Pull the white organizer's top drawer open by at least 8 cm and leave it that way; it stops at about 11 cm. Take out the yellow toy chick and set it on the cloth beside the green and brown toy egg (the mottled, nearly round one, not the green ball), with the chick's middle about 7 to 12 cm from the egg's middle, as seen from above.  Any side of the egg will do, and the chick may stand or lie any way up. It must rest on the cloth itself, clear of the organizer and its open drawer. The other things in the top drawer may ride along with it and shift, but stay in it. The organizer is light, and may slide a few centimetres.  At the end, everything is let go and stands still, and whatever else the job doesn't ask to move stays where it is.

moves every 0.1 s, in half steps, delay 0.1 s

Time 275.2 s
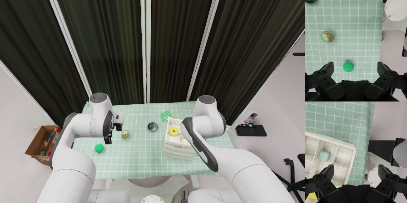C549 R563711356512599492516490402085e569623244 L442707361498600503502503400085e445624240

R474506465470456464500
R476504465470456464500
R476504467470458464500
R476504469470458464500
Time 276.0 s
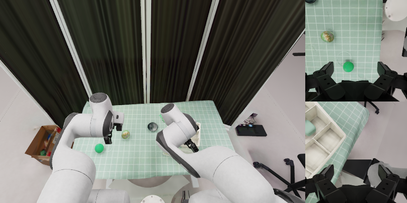C549 R554714344551584482546456423085e567619253 L442707361498600503502503400085e445624240

R479512481470458462500
R479514485468458462500
R481516489472456462500
R480518491476456463500
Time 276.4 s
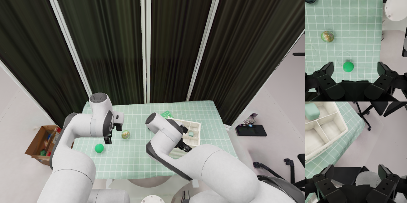C549 R550716341568572486551439440085e564618260 L442707361498600503502503400085e445624240

R480520495482454461500
R480522495486454461500
R482526497488452461500
R484530497490452461500
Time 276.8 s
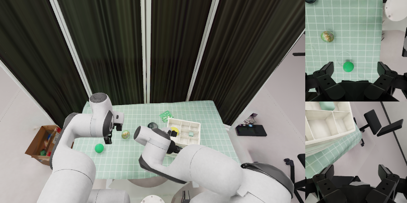C549 R547719340580560497552428454085e562617266 L442707361498600503502503400085e445624240

R488534499492452462500
R490536501494454462500
R492538506496454462500
R492542508498454462500
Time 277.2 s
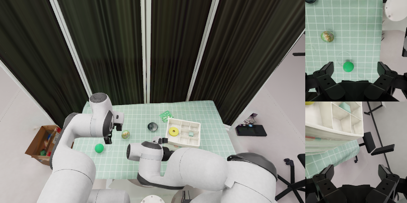C549 R544724341587546517549418470085e558616272 L442707361498600503502503400085e445624240

R489544509498454462500
R489548509498454462500
R487548509498454464500
R485550509498454464500
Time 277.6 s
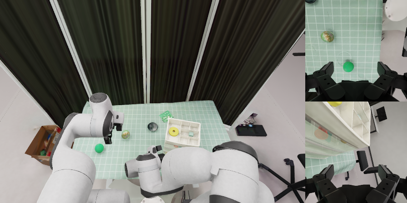C549 R542730342587532537540410482085e552617281 L442707361498600503502503400085e445624240

R486550507500454464500
R484550507500452464500
R484552507500452466500
R484552507500452466500
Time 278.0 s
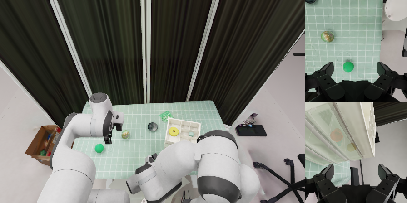C549 R540736344580518557528404492085e545621293 L442707361498600503502503400085e445624240

R484550507500454468500
R486544505500460470500
R490540505501466476500
R494528504503476484500
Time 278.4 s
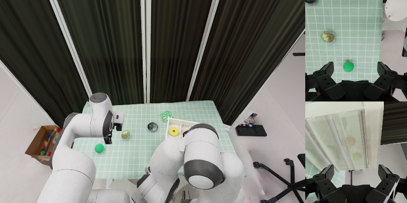C549 R537743345566508575513401499085e537627304 L442707361498600503502503400085e445624240

R496522506503480486500
R496518506503480486500
R494516508503480486500
R494518506503478486500
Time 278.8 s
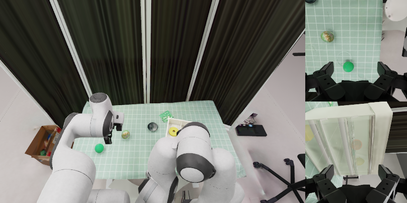C549 R536746346560505580507400501085e533630308 L442707361498600503502503400085e445624240

R496520506503478484500
R498516504503484488500
R500512502502488492500
R500506502504492496500
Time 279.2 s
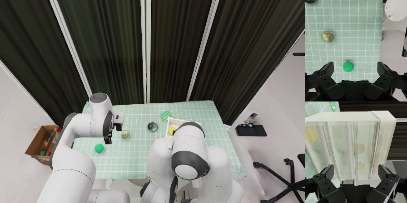C549 R536748346554502584501400502085e530633311 L442707361498600503502503400085e445624240

R500502502504494498500
R500500502504496498500
R502500502504496498500
hold
